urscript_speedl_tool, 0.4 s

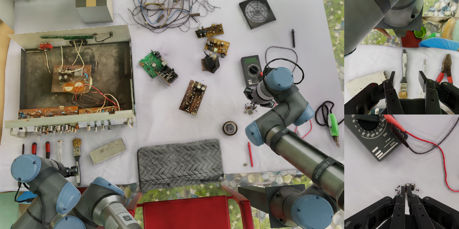R 343 1179 291, 0 100 0, 86 0 -51, 6. L -388 1091 -7, 1 100 -7, -99 0 -16, 48. Camera 1222, 0 98 20, 100 0 0

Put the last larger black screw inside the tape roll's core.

speedl(in_tool([-0.286, -0.086, 0.012, 0.00, 0.00, -1.34]), a=5) # right
rq_move(255) # right
speedl(in_tool([0.000, 0.000, 0.000, 0.00, 0.00, 0.00]), a=5) # left
rq_move(115) # left
